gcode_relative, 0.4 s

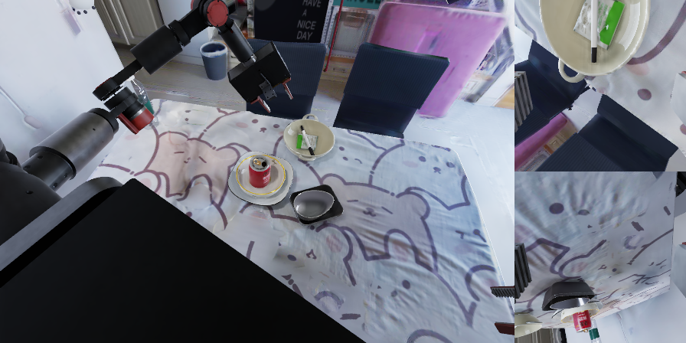R 396 -301 163, -22 57 -79, -96 2 29, 70. L 628 321 190, 37 -37 -85, -61 60 -52, 70. Base. Head 34 54. Camera 98 35 665, 48 33 -81, 57 -82 0

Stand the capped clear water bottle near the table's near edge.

T2 G91 G1 X-18.8 Y43.1 Z62.7 A-0.1 B0.0 C0.2 S69.2
